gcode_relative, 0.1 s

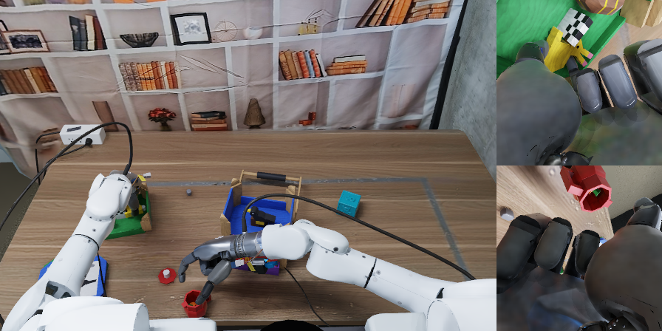R 331 162 98, -44 36 -82, -82 -53 21, 69, tips -70 -124 233, -68 -207 232, -28 -136 138, -7 -141 132, 7 -152 120. L 644 373 30, -8 28 -96, 95 31 1, 27, tips -64 149 220, -65 188 221, -32 148 126, -15 158 120, 5 162 111. Camera -182 47 963, 73 -2 -68, -4 -100 -1

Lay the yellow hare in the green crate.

T1 G91 G1 X0.0 Y0.0 Z0.0 A0.0 B0.0 C0.0 S71.0
T2 G91 G1 X0.1 Y-0.2 Z-1.0 A0.0 B0.0 C0.0 S6.1
